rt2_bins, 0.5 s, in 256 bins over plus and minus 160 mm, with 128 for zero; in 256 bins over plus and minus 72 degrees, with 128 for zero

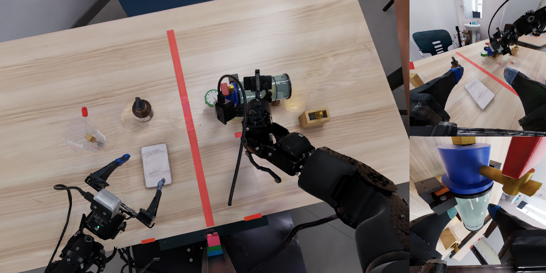R 384 -175 55, 65 -30 -70, 73 -4 68, 61. L 243 119 132, 70 -72 -6, -72 -70 0, 84. Camera 148 15 779, 21 -5 -98, -21 -98 1

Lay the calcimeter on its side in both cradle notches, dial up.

0 128 129 129 128 128 128 43 128 128 128 128 128 128 26
